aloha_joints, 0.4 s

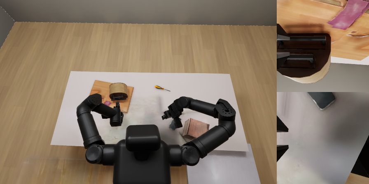R joints 85 -120 -56 -113 46 -42 28, 287 -195 191, -9 29 -95, -29 91 30, 24. L joints 90 153 32 -110 -103 -37 -72, 428 219 138, 85 7 -53, 53 5 85, 23. Camera 6 3 1375, 40 2 -92, 1 -100 -2
[1.578, 2.664, 0.552, -1.916, -1.804, -0.640, -1.258, 0.22, 1.480, -2.097, -0.975, -1.964, 0.809, -0.732, 0.494, 0.23]

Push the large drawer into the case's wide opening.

done
